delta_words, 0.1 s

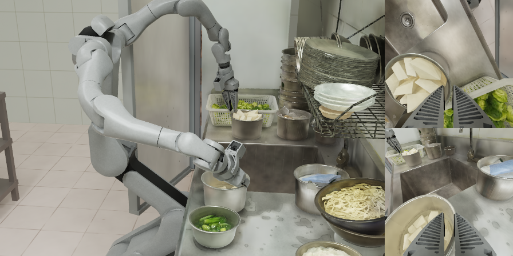R 180 740 1460, 39 62 68, 80 13 -58, 22. L 209 719 2262, 21 97 14, -79 8 61, 18. Camera 851, 0 34 94, 100 0 0

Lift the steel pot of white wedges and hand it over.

R right 4 up 33 away 1 tipright 1 open 1 L left 1 down 23 near 3 tipaway 0 close 1
